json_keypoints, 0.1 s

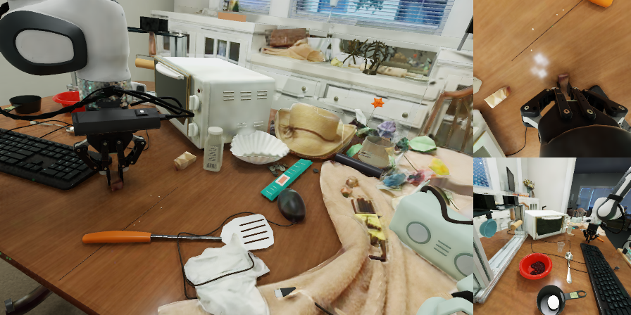R 371 -198 15, 0 0 -100, -84 55 0, 21. Camera 21 -638 352, 81 37 -45, 47 -88 11
{"arm": {"points": [370.2, -198.1, 134.7, 387.7, -209.2, 14.7, 353.4, -186.6, 14.7]}}

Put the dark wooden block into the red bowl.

{"arm": {"points": [373.8, -187.9, 191.7, 382.2, -193.7, 71.7, 365.7, -181.8, 71.7]}}
